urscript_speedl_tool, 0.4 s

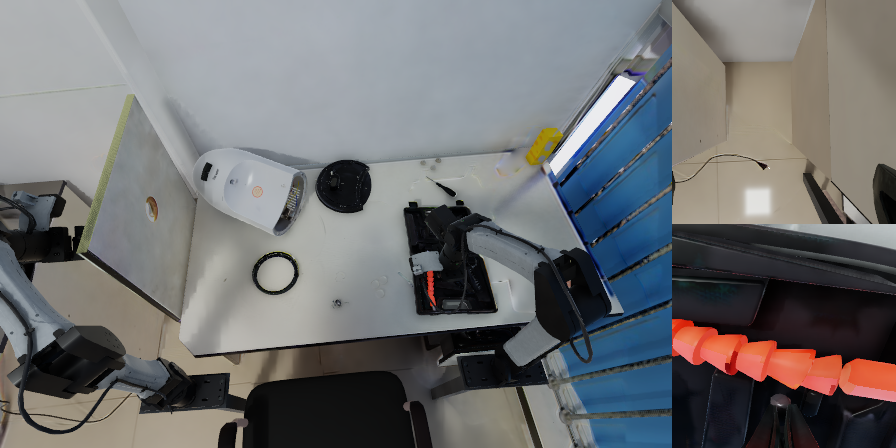R 283 917 375, 1 100 -1, -14 1 99, 6. L -575 656 339, -2 88 47, 100 -1 7, 98. Camera 956, -1 86 51, 100 1 0

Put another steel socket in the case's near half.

speedl(in_tool([0.000, 0.000, -0.006, -0.01, 0.00, 0.00]), a=5) # right
rq_move(211) # right
speedl(in_tool([0.000, 0.000, 0.000, 0.00, 0.00, 0.00]), a=5) # left
rq_move(0) # left
